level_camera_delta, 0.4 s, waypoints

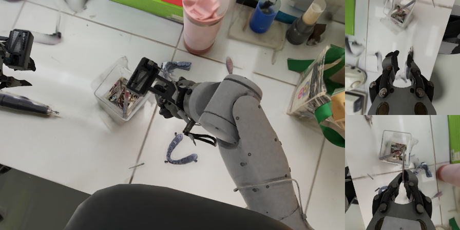R -27 906 223, -53 80 29, 49 0 87, 4. L -302 855 249, 57 82 -7, -12 0 -99, 20. Camera 1004, 0 98 19, 100 0 0

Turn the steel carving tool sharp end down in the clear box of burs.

R498510506499498499496 L500500500500500500501
